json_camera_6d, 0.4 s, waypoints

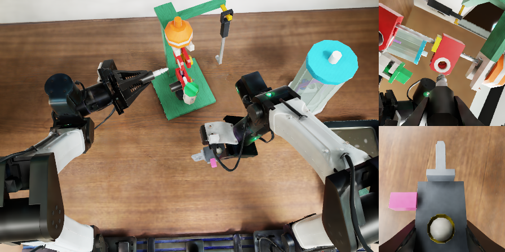R 82 63 807, -48 46 75, -19 -88 42, 38. L -106 -112 740, 90 -40 15, -20 -69 -69, 22. Camera 890, -1 -36 -93
{"right": {"position": [0.082, 0.063, 0.807], "rotation": [-0.858, -0.057, -0.511, -0.195, -0.884, 0.425], "gripper": 0.038}, "left": {"position": [-0.106, -0.112, 0.740], "rotation": [-0.381, -0.598, 0.706, -0.197, -0.693, -0.693], "gripper": 0.022}}

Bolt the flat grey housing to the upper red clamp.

{"right": {"position": [0.075, 0.031, 0.768], "rotation": [-0.915, -0.289, -0.281, 0.187, -0.922, 0.339], "gripper": 0.000}, "left": {"position": [-0.105, -0.115, 0.738], "rotation": [-0.353, -0.615, 0.705, -0.185, -0.693, -0.697], "gripper": 0.000}}
